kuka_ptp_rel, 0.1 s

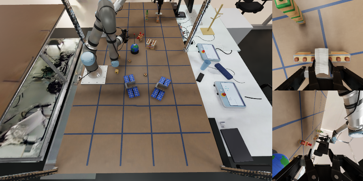R joints 103 -55 147 -255 -41 -119, 342 49 191, 43 88 -20, -14 29 95, 55. L joints -58 -143 -52 -74 90 -137, 768 687 84, 0 0 -100, 20 98 0, 43. Camera 434 -1131 991, -1 49 -87, 100 -1 -1

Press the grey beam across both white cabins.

L: PTP_REL {A1 0.01, A2 0.35, A3 0.14, A4 -0.46, A5 -0.01, A6 0.01}
L: GRIP(3.4)
